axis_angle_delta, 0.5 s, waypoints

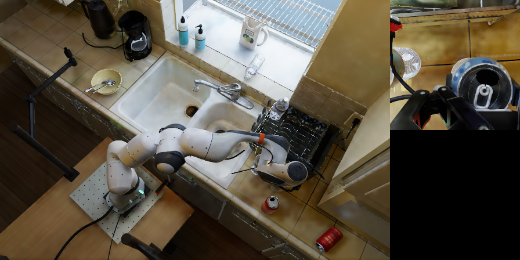R 457 -615 127, 25 1 -97, 0 -100 -1, 65. Camera -112 -551 1417, 35 29 -89, 64 -77 0

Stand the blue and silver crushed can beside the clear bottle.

position: 0.8 -0.4 -3.5; rotation: -0.09 -0.39 -0.92 0.5; gripper: 6.5
